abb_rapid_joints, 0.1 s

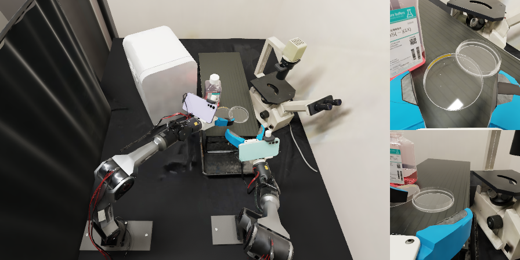R joints -28 61 -12 -48 -47 168, 372 -289 210, 99 5 -14, 5 -100 0, 141. L joints -42 111 -89 -18 12 147, 460 -202 198, 58 -66 -47, -69 -71 14, 121. Camera -111 -38 964, 53 -3 -84, -4 -100 1
T_ROB_R: MoveAbsJ [-28.4,60.9,-11.8,-48.3,-46.7,168.3], vmax, fine, tool0;
T_ROB_R: g_MoveTo 141.2;
T_ROB_L: MoveAbsJ [-41.6,111.3,-89.4,-18.3,12.0,146.8], vmax, fine, tool0;
T_ROB_L: g_MoveTo 121.1;

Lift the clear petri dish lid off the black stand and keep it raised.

T_ROB_L: MoveAbsJ [-41.8,111.9,-88.2,-17.3,9.9,146.1], vmax, fine, tool0;
T_ROB_L: g_MoveTo 115.9;
